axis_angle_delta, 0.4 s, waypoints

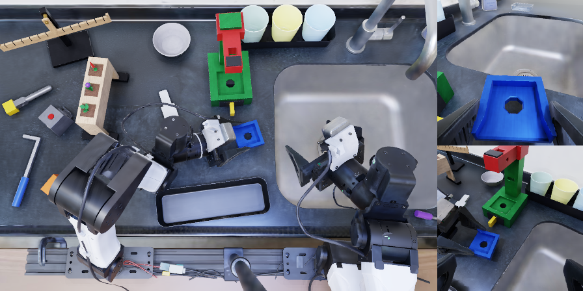R 246 -179 203, 74 47 -48, 54 -84 0, 94. L 289 -52 55, 28 -93 -26, -96 -29 0, 62. Camera 60 0 885, 24 0 -97, 1 -100 0

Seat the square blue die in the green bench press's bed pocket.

right position: 0.0 0.0 0.0
left position: 2.7 1.4 1.6; rotation: 0.01 0.03 1.00 20.7; gripper: 2.1
